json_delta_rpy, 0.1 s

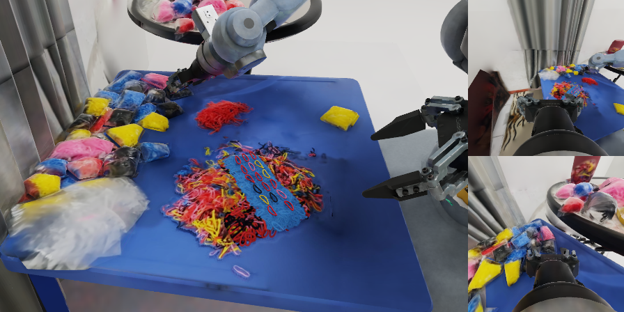R 598 -177 20, 48 -52 -71, -74 -67 -1, 71. L 296 339 248, 79 -18 -59, -26 -97 -4, 103. Camera 420 707 558, 4 -77 -64, -100 -6 1

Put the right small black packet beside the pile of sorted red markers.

{"right": {"position": {"x": 1.1, "y": -0.9, "z": -2.2}, "grip": 0.70}}
